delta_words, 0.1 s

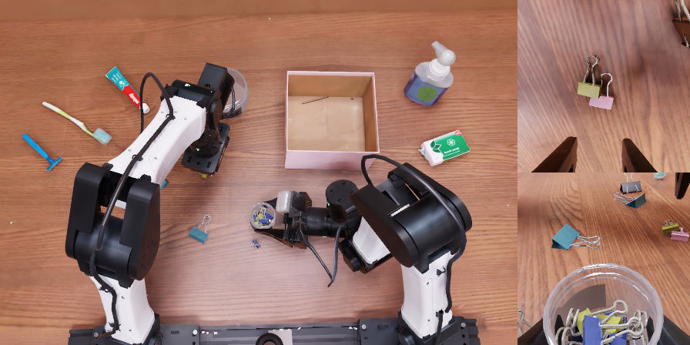R 5 878 210, -94 30 14, 15 1 99, 50. L -104 844 321, 1 100 -2, 28 2 96, 28. Camera 908, -1 94 33, 100 1 0

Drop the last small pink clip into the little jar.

R right 0 close 5 L left 1 away 2 tipaway 0 close 1
